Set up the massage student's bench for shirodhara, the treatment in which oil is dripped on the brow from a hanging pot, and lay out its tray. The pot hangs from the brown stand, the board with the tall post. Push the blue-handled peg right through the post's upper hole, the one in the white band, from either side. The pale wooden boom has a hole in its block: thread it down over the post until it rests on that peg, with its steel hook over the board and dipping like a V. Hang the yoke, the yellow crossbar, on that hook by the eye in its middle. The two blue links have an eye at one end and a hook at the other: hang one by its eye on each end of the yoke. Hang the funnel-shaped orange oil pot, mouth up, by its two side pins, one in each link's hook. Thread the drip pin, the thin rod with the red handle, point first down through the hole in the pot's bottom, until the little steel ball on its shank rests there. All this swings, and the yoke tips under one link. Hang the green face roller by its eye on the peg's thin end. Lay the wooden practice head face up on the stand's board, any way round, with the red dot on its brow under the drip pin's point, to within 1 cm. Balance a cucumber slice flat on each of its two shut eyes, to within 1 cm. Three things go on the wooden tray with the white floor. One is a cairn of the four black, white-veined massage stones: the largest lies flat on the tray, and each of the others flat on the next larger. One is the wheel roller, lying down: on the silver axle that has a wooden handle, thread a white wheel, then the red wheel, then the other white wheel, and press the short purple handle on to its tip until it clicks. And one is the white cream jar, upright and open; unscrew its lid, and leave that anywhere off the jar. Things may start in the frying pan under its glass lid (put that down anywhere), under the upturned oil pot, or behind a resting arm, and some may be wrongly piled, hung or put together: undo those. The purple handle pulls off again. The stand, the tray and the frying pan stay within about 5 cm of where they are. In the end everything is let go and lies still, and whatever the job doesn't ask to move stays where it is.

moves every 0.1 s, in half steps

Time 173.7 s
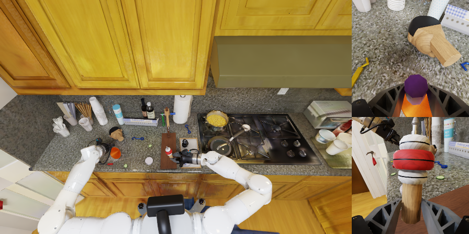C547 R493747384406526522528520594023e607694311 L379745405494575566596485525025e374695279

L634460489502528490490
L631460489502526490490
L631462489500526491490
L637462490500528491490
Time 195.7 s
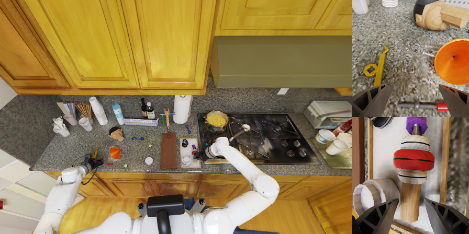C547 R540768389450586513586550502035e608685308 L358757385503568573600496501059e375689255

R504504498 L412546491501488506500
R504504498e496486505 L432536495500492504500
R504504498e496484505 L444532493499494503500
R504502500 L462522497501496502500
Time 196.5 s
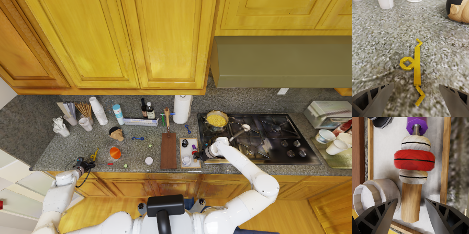C547 R540768389450586514586550502036e607683308 L341764384494567574600500508059e374690259

R505504497 L504506500
R505504497 L506506499
R504504498 L506506499
R504504498 L506506499
R504504498 L506506499
R504504498 L506506499
R504504498 L506506499
R504504498 L504504500
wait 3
R499502498
R497500499503504501500
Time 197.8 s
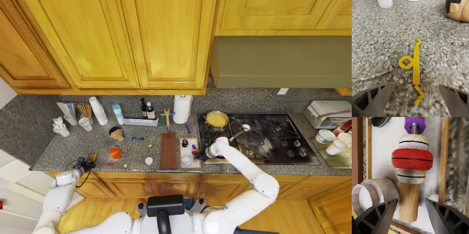C547 R540768389451586514587550502036e607683308 L341765384494567574600500508059e374690259

R496500500503506501500
R495498498503504501500
R496498500503504501500
R496498500503504501500
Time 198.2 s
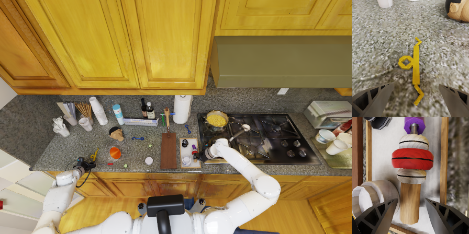C547 R540768389451586517587550500036e608683307 L341765384494568574600500508059e374690259

R496498500503504501500
R496498500503504501500e502488495
R497498499e500488496
R496494500503504501500
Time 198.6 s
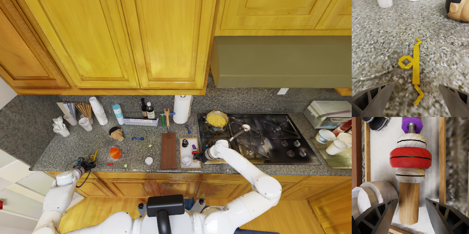C547 R540769389452585520587549498036e609682306 L341765384494568574600500508059e374690259

R494494501503502501464
R496498497500500500464
R498498501500500500478
R498498501500500500479
R497498499500500500479
hold
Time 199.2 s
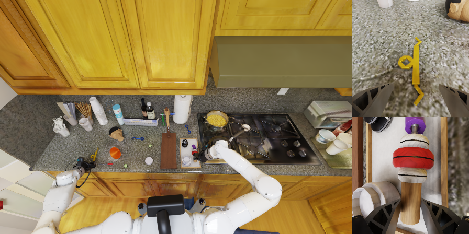C547 R539768389452585520587549498023e609682305 L341765384494568574600500508059e374690259

hold
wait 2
R498496501507500501490
R498494501513500500490
R500492500516500501490
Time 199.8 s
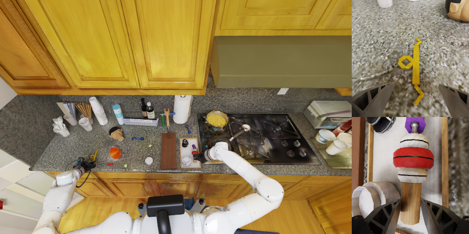C547 R539768389453584525587549501023e610683303 L341765384494568574600500508059e374690259

R498488501519500502490
R498490501519500502490
R497490499518500500490
R500490500518500500490
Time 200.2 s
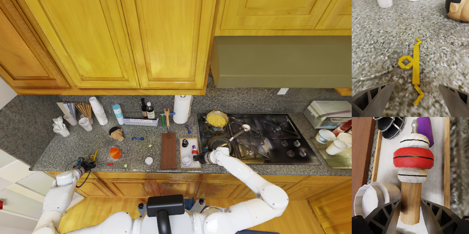C547 R539767389453580536587548507023e613686296 L341765384494568574600500508059e374690259

R499490498516500501490
R499488498519500502490
R499486498522500500490
R497480495527500500490
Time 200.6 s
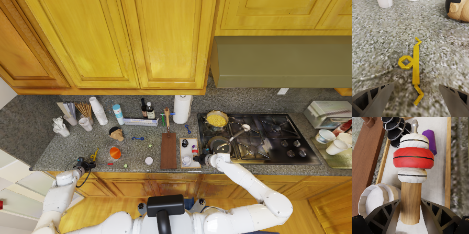C547 R539764390453574548588546515023e615690288 L341765384494568574600500508059e374690259

R495476494529500499490
R495474494531500500490
R496474493531500500490
R497478490527500500490
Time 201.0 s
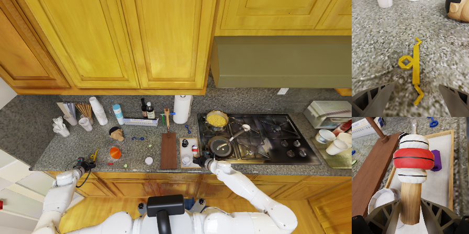C547 R538759389454564562588541524023e616694279 L341765384494568574600500508059e374690259

R496480493525500501490
R497484495520500499490
R499492494513500500490
R501496497507500501490
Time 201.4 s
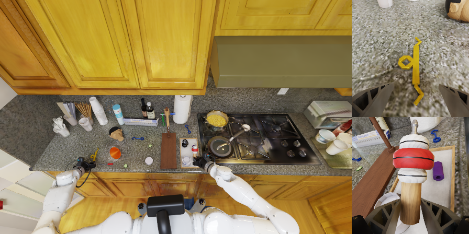C547 R537755389454554571588536530023e616697272 L341765384494568574600500508059e374690259

hold
hold
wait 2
R516494496503492501490 L526498502499500498500
R533488494504484500490 L552498505497500495500
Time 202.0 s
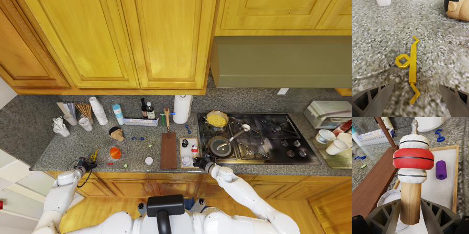C547 R538754387450553569586536535023e615698270 L345766384495569573600499508059e374690259

R560482498509482500490 L589494511496502493500
R566478497512478501490 L608488517496500493500
R574478496510476502490 L629488519496502493500
R579478495510474502490 L634488521495502491500
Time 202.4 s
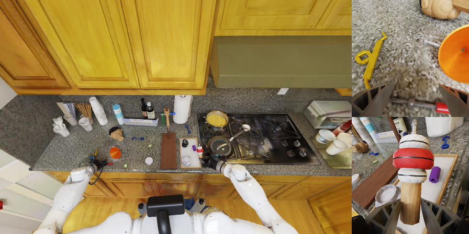C547 R547751385439548563579535551023e614700263 L363765386497571570599495509059e374690258

R581478496512472501490 L639490521495504491500
R581478496512472501490 L637488522495504491500
R572480496511474499490 L636488520495502491500
R566482497509474500490 L636486520495502491500
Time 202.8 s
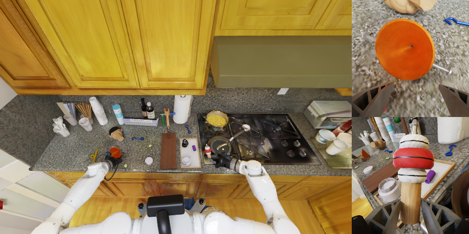C547 R562746383426542552566530569023e615699267 L390765389503575566599488509059e373692264

R555484497507478501490 L634488521495504491500
R549488499506482499490 L633488522496502493500
R533492499504486500490 L632488520496502493500
R525494501504492498490 L636488520495502491500
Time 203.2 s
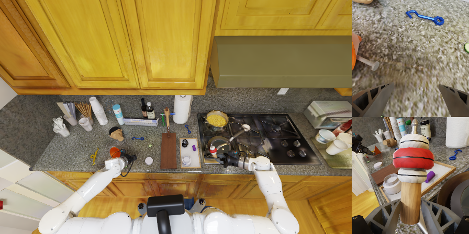C547 R571743382418539543554527580023e616696275 L420764393508578562598482510059e374697280

R512496501 L630488521495502491500
R505498502 L632486520497502490500e529542591
L630488521497500490500e539548593
L634492519495500489500
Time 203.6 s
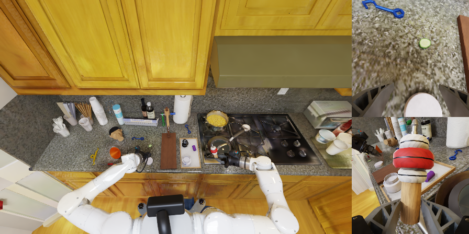C547 R572743382418539542554526580023e616695276 L444763396513579560597477510059e379703297

L630492521493500490500
L626490523495500491500
L626488523495500491500
L627492520495500491500
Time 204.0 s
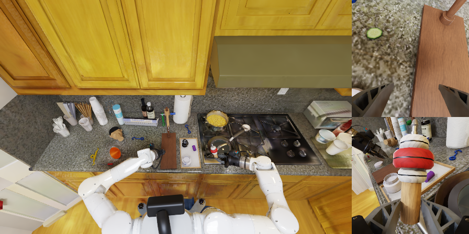C547 R573742382418539542554526580023e616695276 L474761400519581555595470511059e395709318

L627494520495500491500
L625496519494498492500
L624494522493498490500
L625494521493500490500
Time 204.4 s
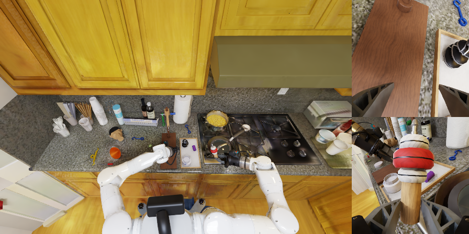C547 R573742382418539542554526580023e616695276 L501761403525582551593464512059e413711331

L621496521494498492500
L619496522494498492500
L605496520495498494500
L591496520495498494500
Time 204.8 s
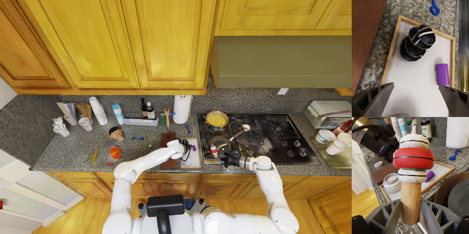C547 R573742382418539542554526580023e616695276 L525760406529583548591460513059e433710338

L572496517497498495500
L557496515497498495500e552480509
L538496512e535480507
L526496511
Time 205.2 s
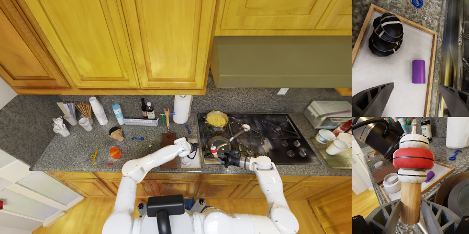C547 R573742382418539542554526580023e616695276 L536760407532583546590458514059e443707340

L511498508
L503498505
L496498505
L497498504
L497498504
L496498505
L496498505
L496498505
L496498505
L496498505
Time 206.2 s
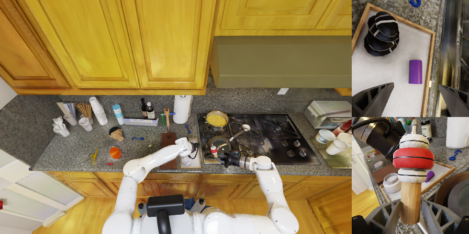C547 R573742382418539542554526580023e616695276 L537760408532583546590458515059e444707340

L497498504
hold
hold
L505516511499498498474
L510532520499498498474
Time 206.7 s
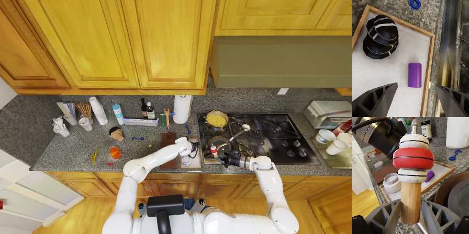C547 R573742382418539542554526580023e616695276 L537761410532582547589457515042e445707340

L508530512498498501484
L508526507
L512524510
L509526509
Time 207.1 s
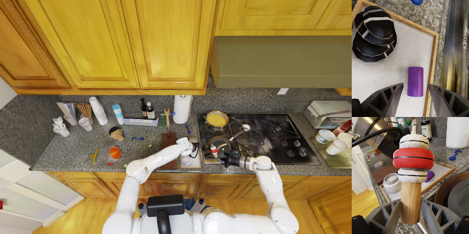C547 R573742382418539542554526580023e616695276 L539765412531583547589457516033e448708340

L505516504
L505514504
L509514504
L508516503
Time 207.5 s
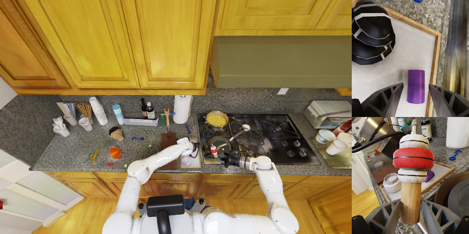C547 R573742382418539542554526580023e616695276 L540768413531583547589457516033e450709339

L506514504
L506514504
L506516504
L504512500500500500466
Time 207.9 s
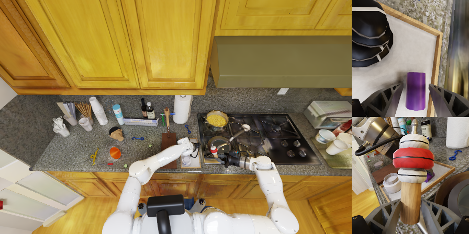C547 R573742382418539542554526580023e616695276 L541770415531583547589457516033e451710339

L504506498500500500466
L503504496498500501475
L503504496498500501475
L501504497498500501475
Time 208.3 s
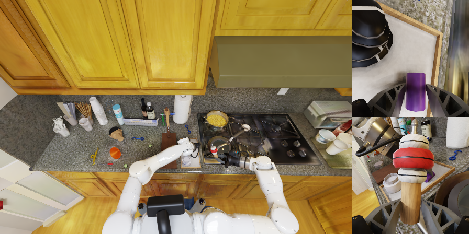C547 R573742382418539542554526580023e616695276 L541770415531583547589457517025e452709339

L500504496
L500504496
L500504496
L500504496
L500504496
L501504497
L501504497
L501502497
L501480497
L501458497
L500430500510502497490
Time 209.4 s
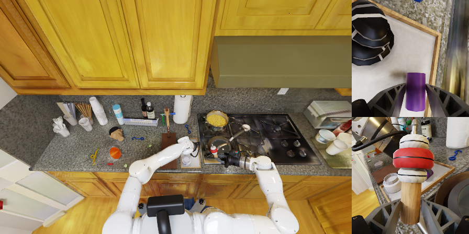C547 R573742382418539542554526580023e616695276 L540766414531583546589458517025e450708339

L498416501517502494490
L488414495535502489490
L483412489550504483490
L482422473553508481490e403536482
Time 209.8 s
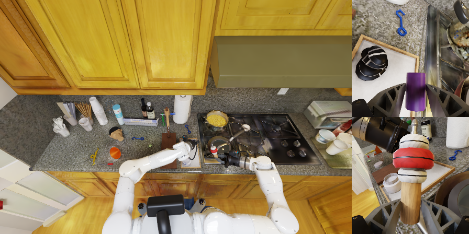C547 R573742382418539542554526580023e616695276 L536749414537565567585448504025e437709339

L484424470553508484490e417538475
R478504505 L486424469552508482490
R454506508 L485422472553506481490
R420510507 L480428474552506482490
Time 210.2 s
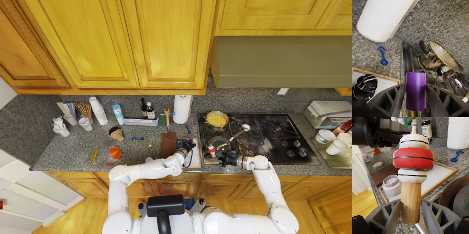C547 R567743384419539543554525580023e616695276 L532732410545530584578440479025e422715334

R401514508 L484430472551506485490
R393516506 L482438478545504486490
R395516507 L486448478538506487490e471528474
R411510506 L486458485531504491490e479526477
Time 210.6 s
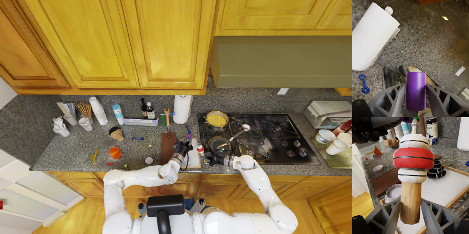C547 R548745386419539543554525580023e616694279 L528719407549498587571443459025e415718329

R422506506 L487468489525502492490
R442494510 L494472492520502494490
R453486509 L495484496513500495490
R469482509 L497490499508500498490
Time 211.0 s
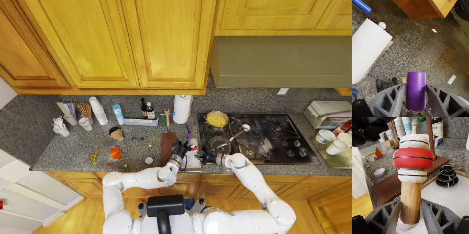C547 R537744388418539542554526580023e616693283 L526714405549486586569445452025e413721327

R478482509
R489490505
R494496501
hold
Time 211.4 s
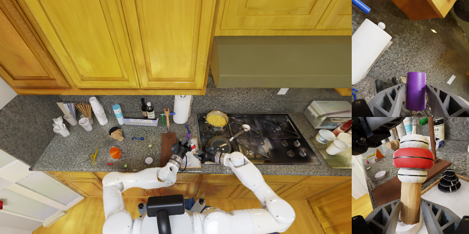C547 R535742389418539542554526580023e616692284 L527714405549485586568446451025e413721327

hold
L501504497
L503510496
L503512496
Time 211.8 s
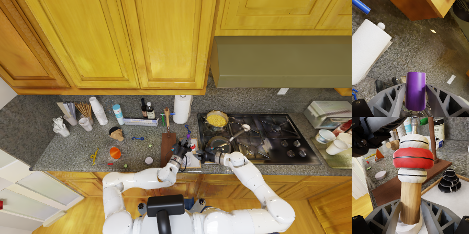C547 R535742389418539542554526580023e616692284 L527715405549485586569446451025e413721327

L504512495
L505512493
L507512492
L505512493
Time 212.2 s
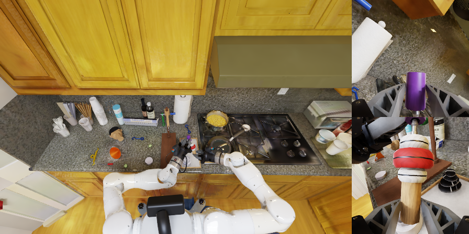C547 R535742389418539542554526580023e616692284 L527717404549485586569446451025e413722327

L505510493
L505510493
L507512492
L507514492
